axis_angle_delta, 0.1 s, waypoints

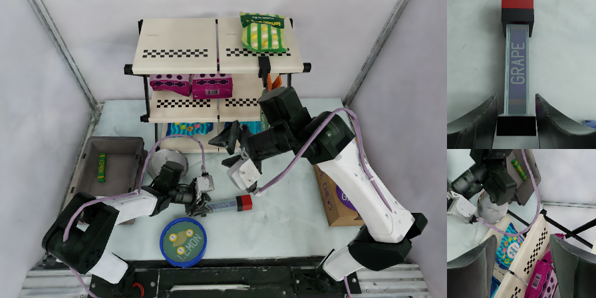R 219 15 396, -5 86 -51, 39 49 78, 60. L 239 51 50, 9 -86 -50, -98 -16 10, 39. Camera -129 18 925, 56 -2 -83, -2 -100 1

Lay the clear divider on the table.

right position: 0.0 0.0 0.2; rotation: -0.13 -0.98 -0.13 0.4; gripper: 6.0
left position: 2.8 -2.3 2.2; rotation: -0.42 -0.87 0.25 6.3; gripper: 2.8
